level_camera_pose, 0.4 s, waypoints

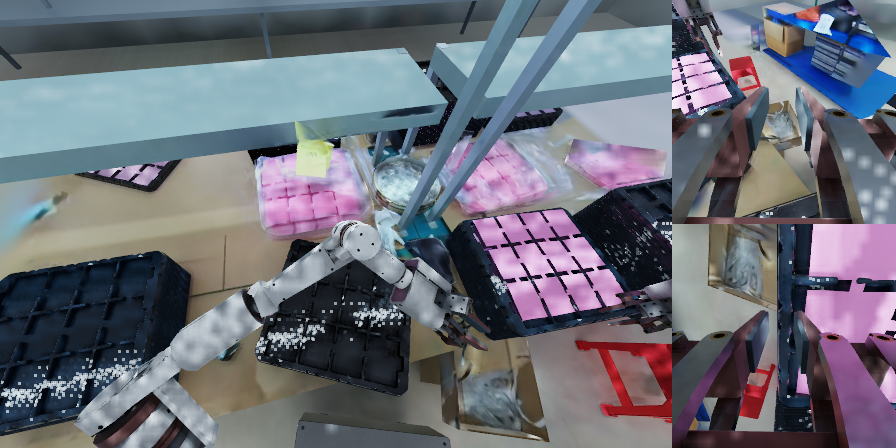R 700 600 110, -1 100 -1, -18 1 98, 23. L 276 474 52, 79 46 -40, -45 0 -89, 24. Base. Camera 772, 2 85 52, 100 -3 0
R675650278499600499482501598023 L569618263579546460455500411024 B500500500

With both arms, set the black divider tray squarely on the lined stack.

R675640269499600499483501599035 L569618263579547460454501411025 B500500501
